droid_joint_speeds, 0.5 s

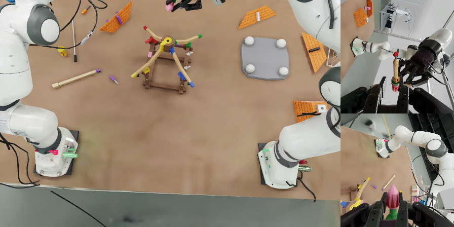R joints 7 2 30 -98 56 113 -152, 400 14 518, -26 78 -56, 24 62 75, 26. L joints -6 41 -19 -67 -74 75 4, 518 60 493, -63 -78 3, 19 -11 98, 29. Camera -262 -6 1205, 35 0 -94, 5 -100 2

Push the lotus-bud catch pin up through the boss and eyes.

[0.00, 0.00, 0.00, 0.00, 0.00, 0.00, 0.00, 1.00, -0.02, -0.02, 0.00, -0.02, 0.00, 0.01, 0.01, 0.67]
